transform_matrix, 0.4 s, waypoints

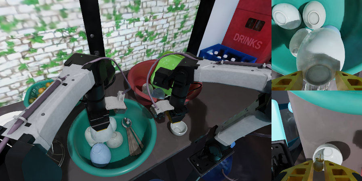R 167 -196 151, -8 11 -99, 98 -17 -10, 12. L 254 82 213, 5 5 -100, -99 10 -5, 40. Camera -87 117 651, 65 -36 -67, -48 -88 0
right matrix: 0.176 0.981 -0.080 0.167 0.980 -0.167 0.107 -0.196 0.092 -0.097 -0.991 0.151; gripper: 0.012
left matrix: -0.098 -0.994 0.054 0.254 -0.993 0.101 0.055 0.082 -0.060 -0.049 -0.997 0.213; gripper: 0.040

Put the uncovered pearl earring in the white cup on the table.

right matrix: 0.279 0.960 -0.018 0.169 0.960 -0.278 0.020 -0.257 0.014 -0.023 -1.000 0.125; gripper: 0.006
left matrix: -0.074 -0.997 -0.004 0.194 -0.997 0.074 0.015 0.046 -0.015 0.005 -1.000 0.207; gripper: 0.000
